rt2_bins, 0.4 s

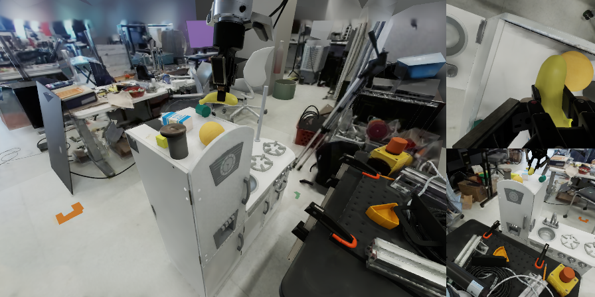R 653 126 207, -11 23 -97, -42 87 26, 28. Camera 312 462 367, 59 -58 -57, -70 -71 0

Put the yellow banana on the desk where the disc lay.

0 128 128 129 128 128 128 254
